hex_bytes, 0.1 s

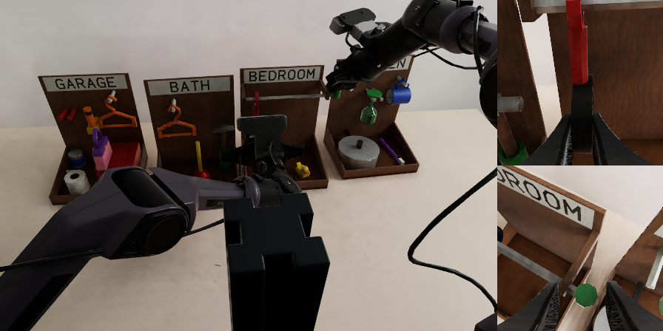R 183 363 675, -38 76 52, 81 0 58, 34. L 19 471 642, -13 16 98, 99 1 13, 12. Camera 579, 0 65 76, 100 0 0

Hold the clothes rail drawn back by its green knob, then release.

7FF80C7FD800800800F78800800800800800800FFF
